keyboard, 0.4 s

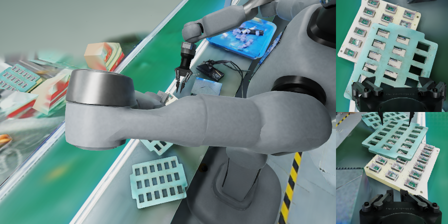R 56 858 688, -22 70 -68, -95 2 32, 15. L -26 839 453, 12 96 25, 89 1 -45, 94. Camera 904, 0 84 55, 100 0 0

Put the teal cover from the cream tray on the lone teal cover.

L> d2 f8 w9 x1
